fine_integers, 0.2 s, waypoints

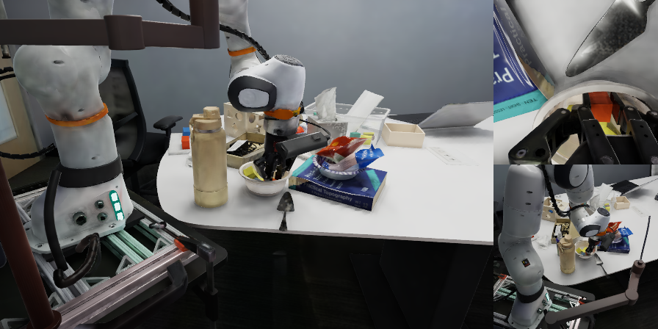R 407 -184 39, 8 15 -98, -96 26 -4, 28. Camera -233 -663 442, 68 62 -40, 67 -74 0
40692,-18398,3865,-18131,23631,1058,2836

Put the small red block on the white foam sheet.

40727,-18104,5418,-18149,23617,1060,2
